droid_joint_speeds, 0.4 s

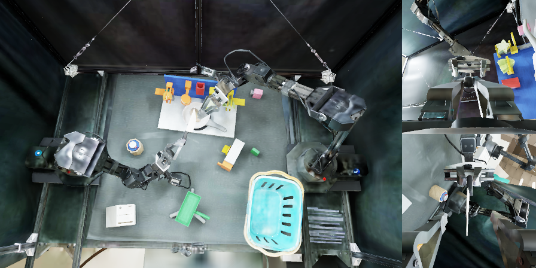R joints -44 15 13 78 74 -48, 139 -13 218, -59 74 -32, -49 -2 87, 61. L joints -16 29 46 128 98 -54, 54 46 173, 58 -76 30, 49 2 -87, 12. Camera -192 -20 1043, 30 0 -95, 3 -100 1

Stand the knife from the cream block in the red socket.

[0.10, 0.03, 0.02, 0.05, -0.06, -0.02, 0.00, 0.00, 0.00, 0.00, 0.00, 0.00, 0.00, 1.00]
